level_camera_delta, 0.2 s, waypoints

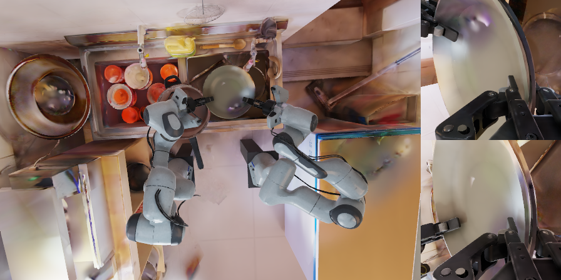R 172 1218 -28, -73 63 27, 61 77 -18, 17. L -5 1219 -26, 76 63 18, -60 78 -19, 17. Camera 1525, 0 98 -18, 100 0 0

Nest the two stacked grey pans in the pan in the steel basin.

R501500500500500500483 L500503506501501501483
